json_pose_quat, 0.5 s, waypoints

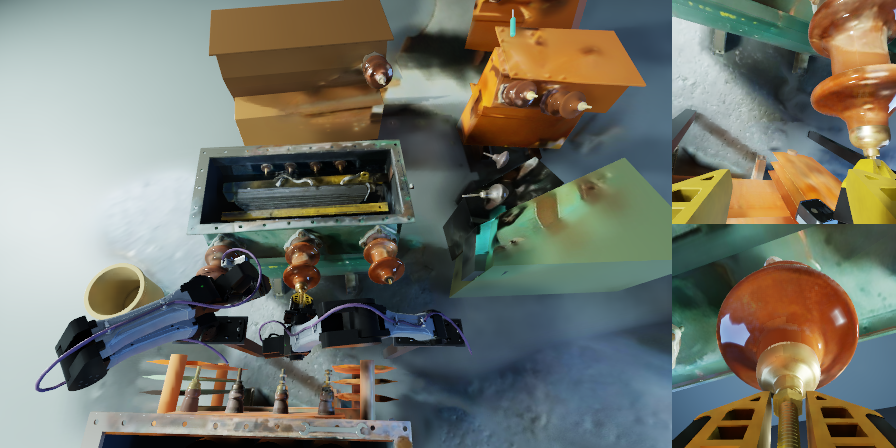R 110 65 739, 91 7 -40, 4 97 25, 14. L 121 197 805, 36 -26 -90, 24 -90 36, 57. Camera -145 -42 1767, 45 0 -89, 1 -100 1
{"right": {"position": [0.110, 0.065, 0.739], "rotation": [0.539, 0.084, 0.833, 0.095], "gripper": 0.014}, "left": {"position": [0.121, 0.197, 0.805], "rotation": [0.161, 0.962, 0.150, 0.160], "gripper": 0.057}}

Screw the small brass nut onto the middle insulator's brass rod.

{"right": {"position": [0.112, 0.065, 0.735], "rotation": [0.507, 0.232, 0.810, 0.183], "gripper": 0.000}, "left": {"position": [0.121, 0.198, 0.806], "rotation": [0.167, 0.962, 0.148, 0.160]}}
